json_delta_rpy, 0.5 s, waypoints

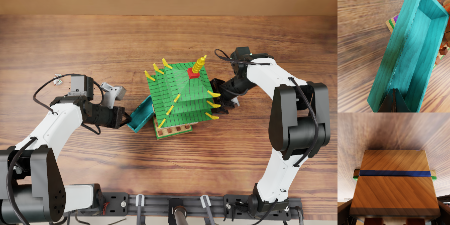R 322 -93 62, -17 66 -73, -97 -25 0, 63. L 263 160 75, 18 -61 -77, -29 -78 55, 0. Camera -7 14 837, 36 2 -93, 2 -100 -1

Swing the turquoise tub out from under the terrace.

{"right": {"position": {"x": -4.4, "y": -3.3, "z": -9.1}, "rotation": {"roll": -1.5, "pitch": 1.2, "yaw": 0.0}, "grip": 0.24}, "left": {"position": {"x": 3.3, "y": 1.2, "z": 2.3}, "rotation": {"roll": 0.3, "pitch": -0.4, "yaw": 0.0}}}
